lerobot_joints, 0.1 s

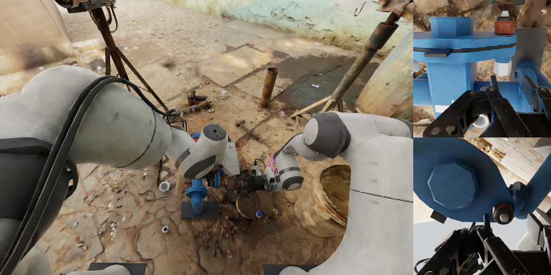R joints -10 58 -2 -120 78 87 149, 392 -123 165, -4 100 1, -85 -3 -52, 50. L joints -42 15 1 -137 10 154 -143, 383 -19 244, 6 4 -100, -100 -4 -6, 36. Camera 60 -12 919, 64 1 -76, 1 -100 -1
{"right_j1.pos": -9.5, "right_j2.pos": 57.6, "right_j3.pos": -1.8, "right_j4.pos": -120.3, "right_j5.pos": 77.8, "right_j6.pos": 87.0, "right_j7.pos": 149.0, "right_grip.pos": 57, "left_j1.pos": -41.5, "left_j2.pos": 15.5, "left_j3.pos": 0.7, "left_j4.pos": -137.3, "left_j5.pos": 10.1, "left_j6.pos": 154.0, "left_j7.pos": -143.4, "left_grip.pos": 41}

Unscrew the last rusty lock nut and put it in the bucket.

{"right_j1.pos": -9.5, "right_j2.pos": 56.9, "right_j3.pos": -1.9, "right_j4.pos": -120.8, "right_j5.pos": 77.8, "right_j6.pos": 87.1, "right_j7.pos": 148.5, "right_grip.pos": 57, "left_j1.pos": -41.5, "left_j2.pos": 15.5, "left_j3.pos": 0.7, "left_j4.pos": -137.3, "left_j5.pos": 10.1, "left_j6.pos": 154.0, "left_j7.pos": -143.4, "left_grip.pos": 41}
